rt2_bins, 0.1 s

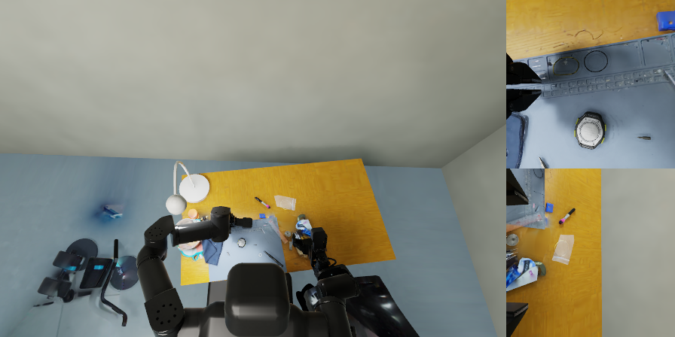R 353 -233 237, 78 11 -62, 14 -99 -1, 107. L 397 134 36, 1 -1 -100, -100 0 -1, 7. Camera 75 17 1391, 45 -1 -89, 2 -100 2

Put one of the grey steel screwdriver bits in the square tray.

0 128 128 128 128 128 128 0 108 126 128 130 129 96 211
